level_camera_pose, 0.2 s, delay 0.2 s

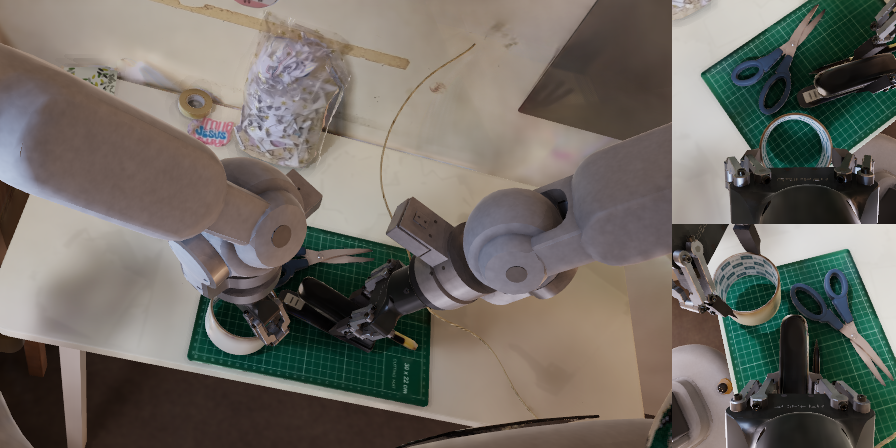R 230 811 396, -31 94 12, 37 0 93, 31. L 108 800 382, 16 97 18, 75 0 -66, 79. Camera 846, 23 81 54, 96 -27 0
R558703349469594512537500593031 L527700345516597518575500434079

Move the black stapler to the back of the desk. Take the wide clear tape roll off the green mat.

R557695349468594513537500593000 L527693345516597518575500434069
